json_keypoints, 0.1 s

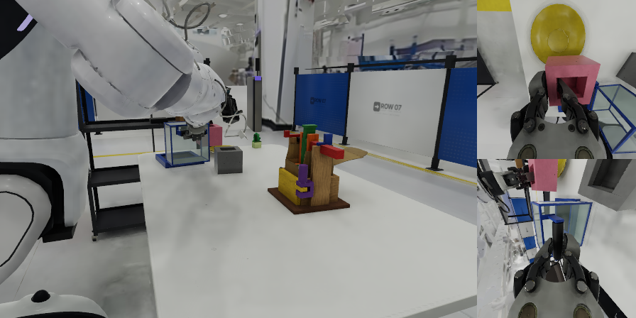R 344 145 124, 9 88 -47, 7 -47 -88, 19. L 449 390 98, 24 -4 -97, 4 -100 5, 15. Camera 161 -746 267, 33 91 -24, 94 -34 0
{"right": {"points": [332.6, 39.9, 180.3, 342.2, 154.7, 141.5, 344.9, 136.1, 106.9]}, "left": {"points": [420.1, 394.1, 213.8, 450.2, 372.2, 98.4, 448.7, 407.0, 96.7]}}

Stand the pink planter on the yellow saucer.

{"right": {"points": [333.8, 38.0, 176.8, 344.9, 147.5, 127.9, 346.2, 137.8, 110.5]}, "left": {"points": [446.5, 400.6, 219.2, 478.9, 385.4, 104.2, 478.3, 405.4, 103.1]}}
